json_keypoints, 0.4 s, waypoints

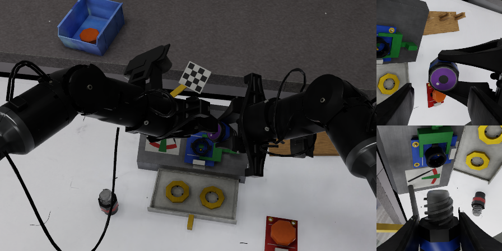R 407 -39 197, 21 59 -78, -92 -14 -36, 34. L 386 5 234, 37 -64 -68, -13 -76 64, 50. Camera 18 -46 758, 57 10 -81, 18 -98 0
{"right": {"points": [381.5, -110.5, 290.3, 431.6, -35.7, 206.5, 381.9, -43.1, 187.4]}, "left": {"points": [342.1, 81.2, 315.4, 381.6, -21.6, 256.2, 390.4, 31.4, 211.4]}}

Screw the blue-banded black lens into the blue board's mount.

{"right": {"points": [381.1, -110.5, 290.2, 415.7, -38.1, 200.4, 397.2, -40.8, 193.3]}, "left": {"points": [347.9, 66.4, 306.9, 388.3, -36.9, 249.4, 397.9, 15.7, 204.2]}}
